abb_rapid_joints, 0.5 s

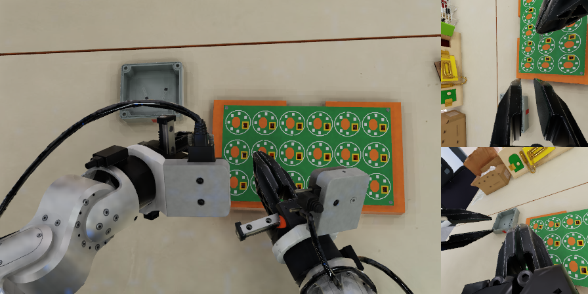R joints -13 -16 27 -34 42 35 -29, 302 -4 114, 88 42 -24, 35 -89 -29, 1. L joints -63 66 -55 -30 -19 42 -30, 318 56 120, 50 -50 -70, -81 0 -58, 14. Camera 163 -12 690, 26 9 -96, 1 -100 -8
T_ROB_R: MoveAbsJ [-13.0,-15.9,26.9,-34.5,42.5,34.5,-28.7], vmax, fine, tool0;
T_ROB_R: g_MoveTo 1.3;
T_ROB_L: MoveAbsJ [-62.8,66.3,-55.0,-30.3,-19.3,42.3,-30.3], vmax, fine, tool0;
T_ROB_L: g_MoveTo 13.7;

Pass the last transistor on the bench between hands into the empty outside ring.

T_ROB_R: MoveAbsJ [-14.7,-13.6,14.4,-41.2,61.9,61.3,-55.8], vmax, fine, tool0;
T_ROB_R: g_MoveTo 0.0;
T_ROB_L: MoveAbsJ [-75.6,63.7,-68.7,-11.9,-7.3,28.5,-54.4], vmax, fine, tool0;
T_ROB_L: g_MoveTo 13.8;
